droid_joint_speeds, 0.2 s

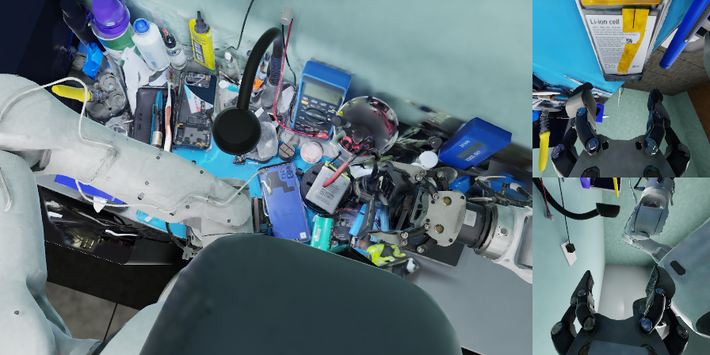R joints -6 -9 -5 -117 140 46 28, 308 -107 330, 1 100 -5, -99 0 -12, 96. L joints 6 -59 25 -119 18 24 -85, 197 174 49, -12 32 -94, -93 -36 0, 87. Camera 174 16 1004, 17 5 -98, 29 -96 0

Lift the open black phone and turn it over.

[0.00, 0.00, 0.00, 0.00, 0.00, 0.00, 0.00, 0.20, 0.11, -0.08, 0.10, 0.15, 0.10, -0.03, 0.12, 0.27]
